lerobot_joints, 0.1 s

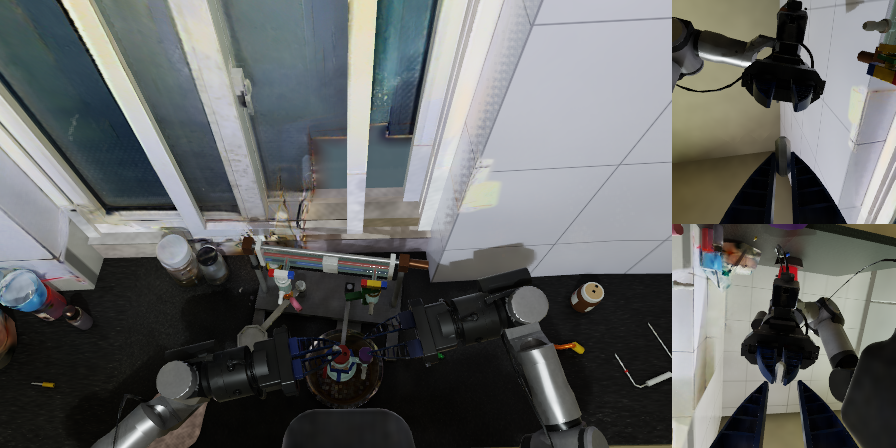R joints -26 -45 6 -93 -131 88 4, 303 -78 313, -20 97 -13, -97 -22 -14, 23. L joints -9 55 -24 -127 141 32 -2, 290 -7 332, 20 -98 9, 98 20 -5, 11. Camera 45 -24 1316, 45 1 -89, -1 -100 -2
{"right_j1.pos": -26.0, "right_j2.pos": -45.3, "right_j3.pos": 5.8, "right_j4.pos": -92.9, "right_j5.pos": -131.0, "right_j6.pos": 88.0, "right_j7.pos": 3.9, "right_grip.pos": 23, "left_j1.pos": -8.9, "left_j2.pos": 55.0, "left_j3.pos": -23.8, "left_j4.pos": -127.3, "left_j5.pos": 140.6, "left_j6.pos": 32.1, "left_j7.pos": -2.1, "left_grip.pos": 10}

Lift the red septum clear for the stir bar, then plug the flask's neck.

{"right_j1.pos": -25.2, "right_j2.pos": -44.6, "right_j3.pos": 5.3, "right_j4.pos": -94.1, "right_j5.pos": -129.1, "right_j6.pos": 87.9, "right_j7.pos": -4.5, "right_grip.pos": 24, "left_j1.pos": -8.9, "left_j2.pos": 55.0, "left_j3.pos": -23.8, "left_j4.pos": -127.3, "left_j5.pos": 140.6, "left_j6.pos": 32.1, "left_j7.pos": -2.1, "left_grip.pos": 0}
